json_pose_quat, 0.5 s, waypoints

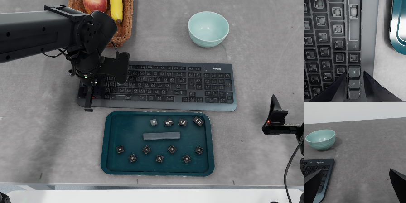R 239 -304 127, 97 0 -24, -2 -100 -7, 88. L 321 145 35, 6 0 -100, -100 5 -6, 20. Camera -33 5 623, 48 0 -87, -1 -100 0
{"right": {"position": [0.239, -0.304, 0.127], "rotation": [0.020, -0.787, 0.027, -0.615], "gripper": 0.088}, "left": {"position": [0.321, 0.145, 0.035], "rotation": [0.020, -0.690, 0.723, -0.020], "gripper": 0.020}}

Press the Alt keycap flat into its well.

{"left": {"position": [0.320, 0.148, 0.034], "rotation": [0.024, -0.693, 0.720, -0.013]}}
